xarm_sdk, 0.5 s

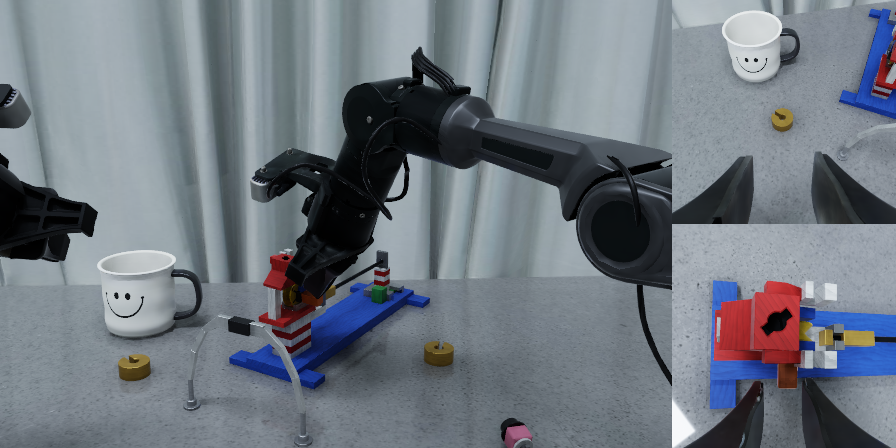R 435 26 111, 46 27 -85, 80 -54 26, 19. L 280 259 199, 81 -15 -57, -19 -98 -1, 32. Camera -287 31 369, 96 -3 -27, -3 -100 0
right.set_servo_cartesian([435.0, 26.4, 111.4, 163.2, -27.7, 63.8])
right.set_gripper_position(162)
left.set_servo_cartesian([279.7, 259.4, 199.2, -179.2, -55.2, -11.4])
left.set_gripper_position(270)

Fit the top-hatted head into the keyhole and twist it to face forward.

right.set_servo_cartesian([406.7, -16.1, 124.6, 171.8, -30.9, 49.0])
right.set_gripper_position(271)
left.set_servo_cartesian([279.6, 259.2, 199.3, -179.1, -55.2, -11.5])
